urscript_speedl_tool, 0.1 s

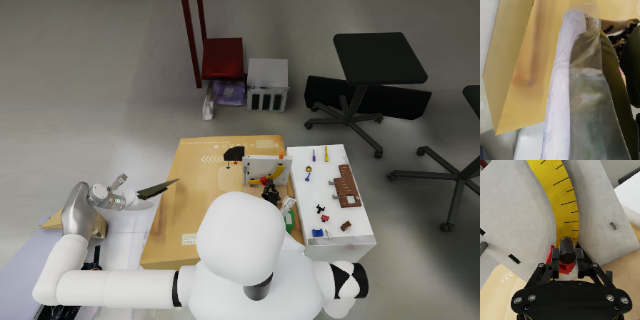R 124 1179 659, 3 0 100, 81 58 -3, 20. L -406 1137 527, 47 86 21, 83 -51 23, 70. Camera 1250, -1 83 56, 100 1 0

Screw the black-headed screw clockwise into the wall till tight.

speedl(in_tool([0.002, 0.000, 0.004, -0.01, -0.01, 2.13]), a=5) # right
rq_move(255) # right
speedl(in_tool([0.000, 0.000, 0.000, 0.00, 0.00, 0.00]), a=5) # left
rq_move(0) # left
